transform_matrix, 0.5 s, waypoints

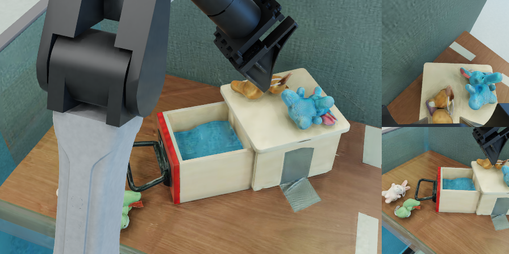R 454 -45 139, 38 -51 -77, -74 -67 8, 48. Camera -181 -201 652, 67 27 -69, 38 -93 0
matrix: 0.559 -0.736 0.381 0.454 -0.535 -0.671 -0.513 -0.045 0.633 0.083 -0.769 0.139; gripper: 0.048

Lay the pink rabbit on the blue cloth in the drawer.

matrix: 0.563 -0.743 0.363 0.455 -0.539 -0.663 -0.520 -0.049 0.627 0.097 -0.773 0.126; gripper: 0.047
